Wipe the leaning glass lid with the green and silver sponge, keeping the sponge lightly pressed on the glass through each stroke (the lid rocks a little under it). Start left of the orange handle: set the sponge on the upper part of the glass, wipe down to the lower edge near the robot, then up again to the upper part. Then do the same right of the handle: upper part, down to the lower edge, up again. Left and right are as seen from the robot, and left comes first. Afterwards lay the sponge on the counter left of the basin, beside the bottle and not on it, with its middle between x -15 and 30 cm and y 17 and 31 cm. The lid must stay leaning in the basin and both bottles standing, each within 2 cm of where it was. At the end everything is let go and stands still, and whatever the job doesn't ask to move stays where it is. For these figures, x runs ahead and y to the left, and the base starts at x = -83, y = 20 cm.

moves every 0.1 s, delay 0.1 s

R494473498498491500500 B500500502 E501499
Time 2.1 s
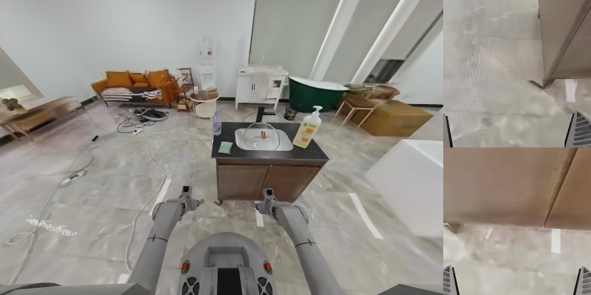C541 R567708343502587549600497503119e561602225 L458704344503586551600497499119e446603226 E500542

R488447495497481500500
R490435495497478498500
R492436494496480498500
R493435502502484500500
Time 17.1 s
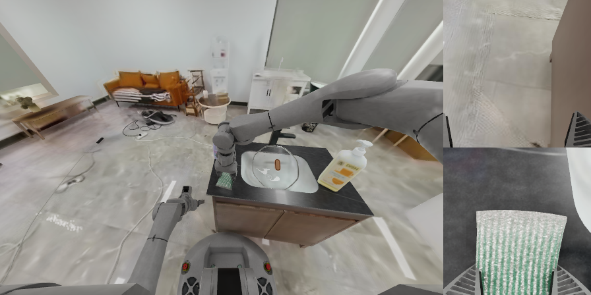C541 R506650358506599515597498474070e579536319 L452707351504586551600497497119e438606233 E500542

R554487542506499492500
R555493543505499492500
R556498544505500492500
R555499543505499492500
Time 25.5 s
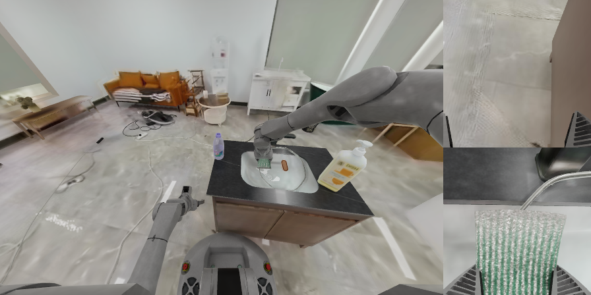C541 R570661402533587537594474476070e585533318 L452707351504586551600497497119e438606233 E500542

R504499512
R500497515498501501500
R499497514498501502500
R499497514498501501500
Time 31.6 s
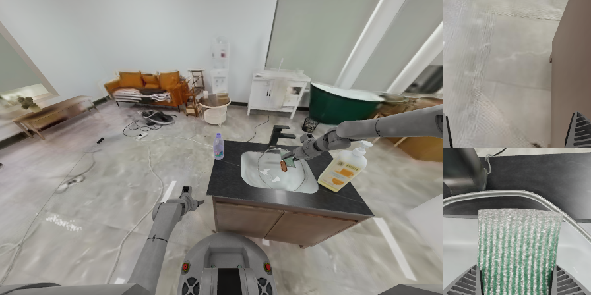C541 R607657399488588547599516496069e621534291 L452707351504586551600497497119e438606233 E500542

R498515472499500500500
R498517471
R496519469498499500500
R496518472497499500500
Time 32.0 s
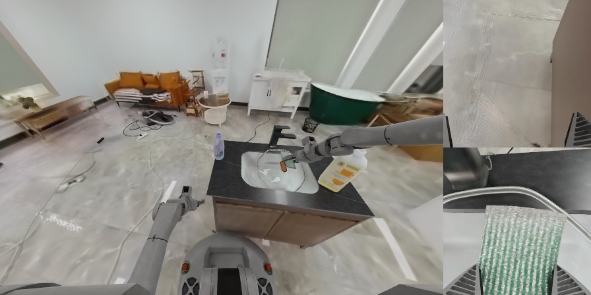C541 R607658396489585551599516495070e624533285 L452707351504586551600497497119e438606233 E500542

R497520469496499500500
R496524465496499500500
R495527461496499500500
R495528461494498500500
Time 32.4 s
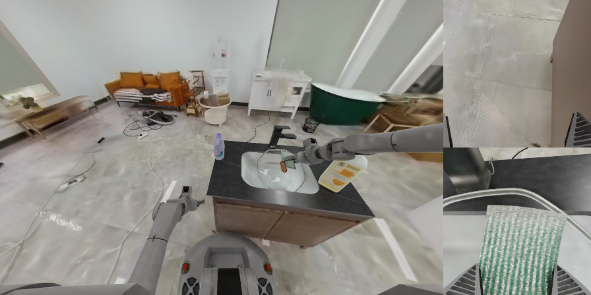C541 R607657395489582556599516495070e626534281 L452707351504586551600497497119e438606233 E500542

R494531456493498499500
R493534452493498499500
R492537448494498500500
R492538448494498500500
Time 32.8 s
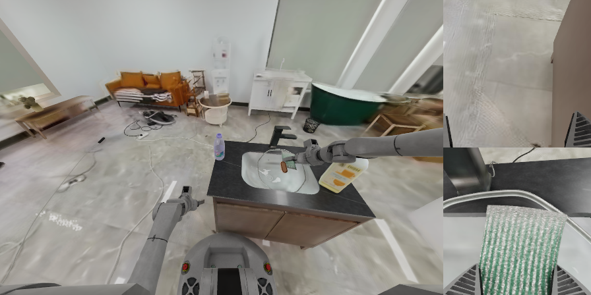C541 R608657395490581558599516495070e627534279 L452707351504586551600497497119e438606233 E500542

R490541444493498500500
R489545439493498500500
R489544439492498500500
R489544440491498501500
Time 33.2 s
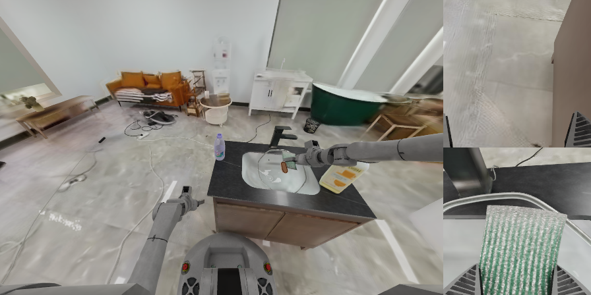C541 R609656395491579561599515494070e628535277 L452707351504586551600497497119e438606233 E500542

R484556426490497500500e506507483 B497499495
R488554431488497500507e504506488 B497499493
R488555430487497501500e504506488 B497499494
R489546441489498501500
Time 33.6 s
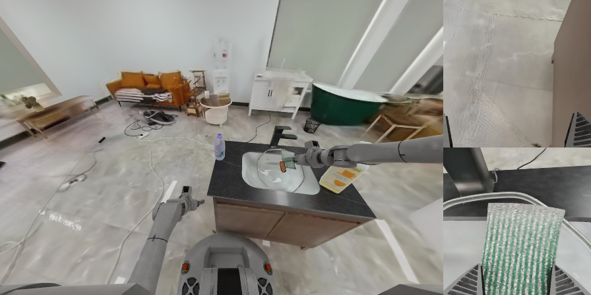C541 R609653397492577564599515495066e628535276 L453707352504586551600497497119e438606233 E500542

R481573410484496501494e505508485
R487544443491498502495 B498499495
R492517475499500501494 B498499495
R500500500500500500494
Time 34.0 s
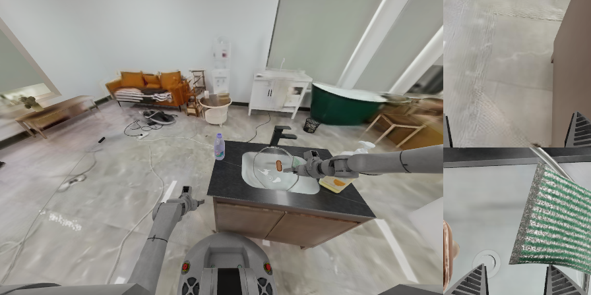C541 R606668378490583555599515496058e629536273 L452707351504586551600497497119e438606233 E500542

R500500500500500500494
R497502497500500500494
R497504494500500500494
R500500501500500500494
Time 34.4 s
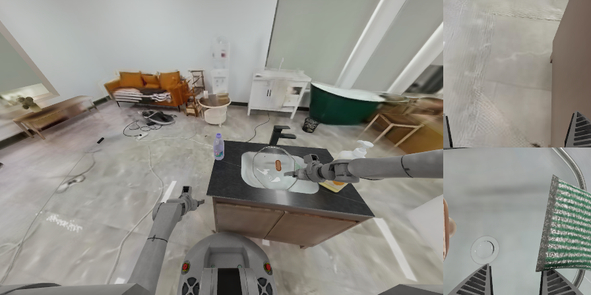C541 R605670376490584554599515495048e630536272 L452707351504586551600497497119e438606233 E500542

R500501500500500500494
R500501500500500500494
R499500500500500500494
R499500501500500500494
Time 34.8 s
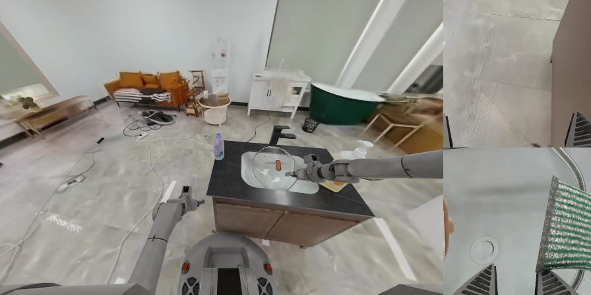C541 R605670376490584554599515495038e630536272 L452707351504586551600497497119e438606233 E500542

R500500501500500500494
R501500501500500500494
R500500501500500500494
R500500501500500500494
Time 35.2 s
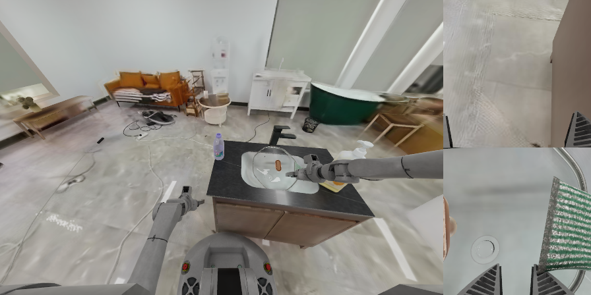C541 R605670376490584554599515495028e630536272 L452707351504586551600497497119e438606233 E500542

R500500501500500500494
R500500501500500500494
R500500501500500500494
R500500501500500500494
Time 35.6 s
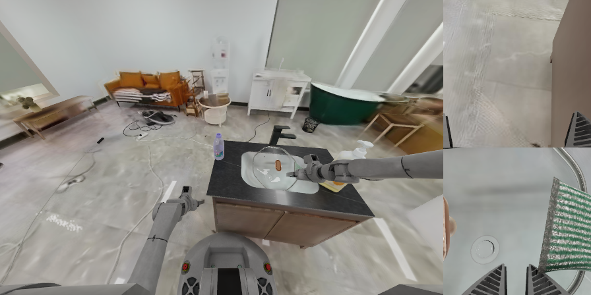C541 R605670376490584554599515495018e630536272 L452707351504586551600497497119e438606233 E500542

R500500501500500500494
R500500501500500500495
R500500501500500500495
R500500501500500500495
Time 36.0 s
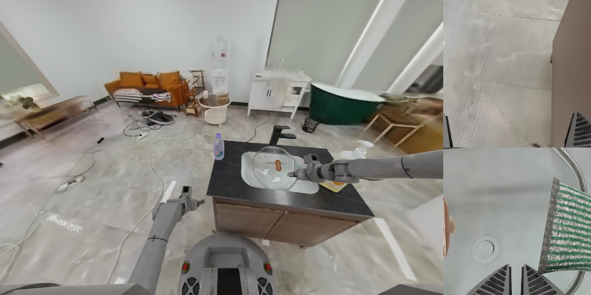C541 R605670376490584554599515495008e630536272 L452707351504586551600497497119e438606233 E500542

R500500501500500500495
hold
hold
hold
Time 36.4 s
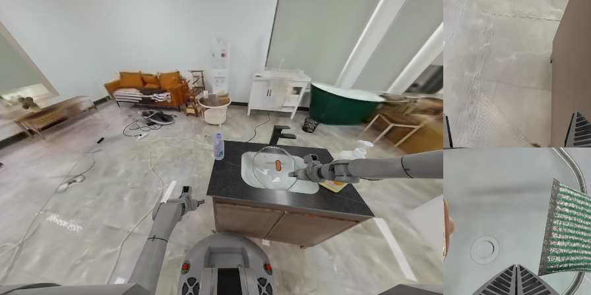C541 R605670376490584554599515495000e630536271 L452707351504586551600497497119e438606233 E500542

R499488494
R498475488
R498470490498493494513
R500469498497486489513
R502473504496480485527
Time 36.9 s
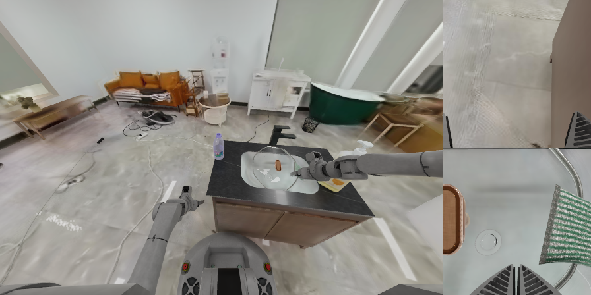C541 R605661371491586551600509502007e631532266 L452707351504586551600497497119e438606233 E500542

R504478506496478483519
R503481507495477482527
R504483506494477481519
R507485505495476481527e492487522
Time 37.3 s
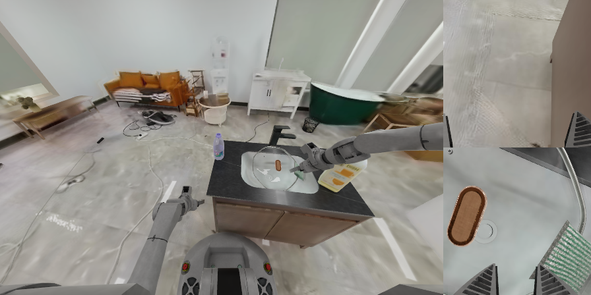C541 R606653373497590544594487532041e630524273 L452707351504586551600497497119e438606233 E500542

R509488504495475482519e493492516
R511498501495475486528
R514503502496473487520
R517504504498473488529
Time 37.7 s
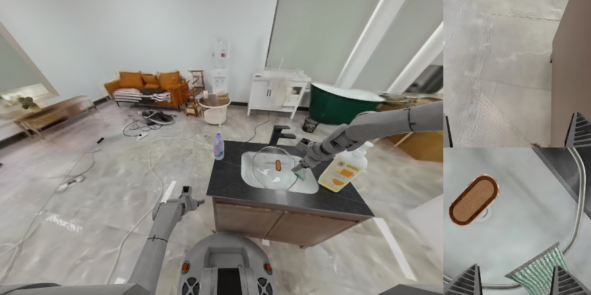C541 R611649376504592539570470564076e627519280 L452707351504586551600497497119e438606233 E500542

R514501507499473489521e501503500
R514502507498473489529e502507498
R515506503497474490520
R508506500498485494510
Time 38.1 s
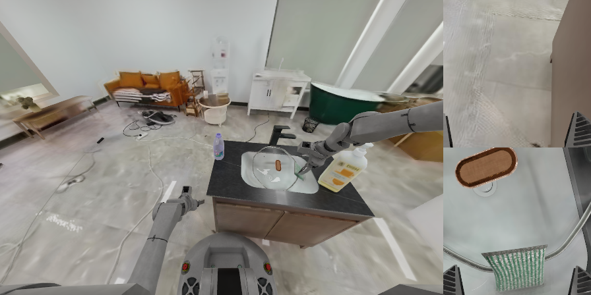C541 R618649379505592538534462586114e626518281 L452707351504586551600497497119e438606233 E500542

R502504498499496499500
R500504497
R500504496
R500504496
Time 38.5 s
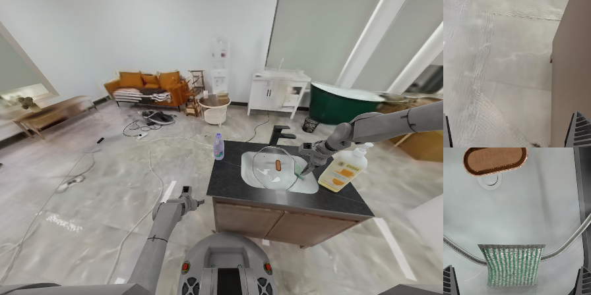C541 R619649380504592538526462589119e626518282 L452707351504586551600497497119e438606233 E500542

R500504496
R500503497
R500502498
R500502499
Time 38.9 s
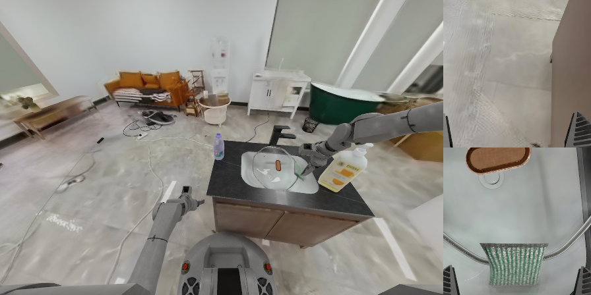C541 R620649379504592538525462589119e626518282 L452707351504586551600497497119e438606233 E500542

hold
hold
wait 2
R501513506499500499496
R501525511498499499500
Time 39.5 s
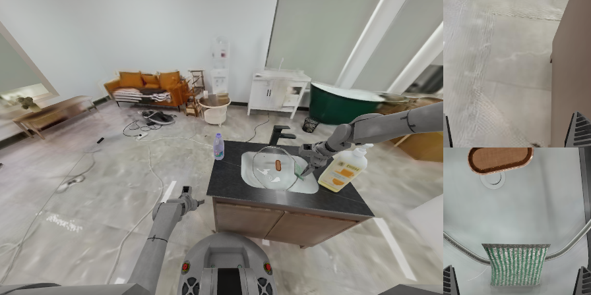C541 R620651379504593537525463589118e626519282 L452707351504586551600497497119e438606233 E500542

R499530511498499500494
R499531508498500500494e492527515
R499526507498500500494e493524511
R502525501498500500494
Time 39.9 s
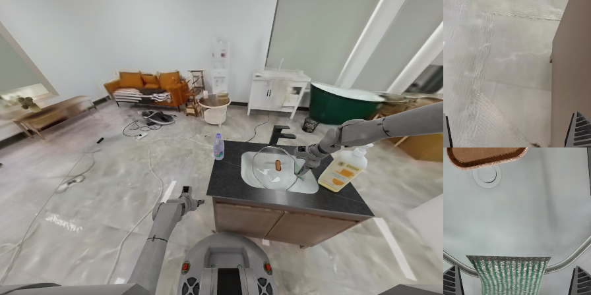C541 R620660384504593536524464590109e622526289 L452707351504586551600497497119e438606233 E500542

R500517503500500500494
R497511504500500500495
R497504504500500500494
R497501503500500501494
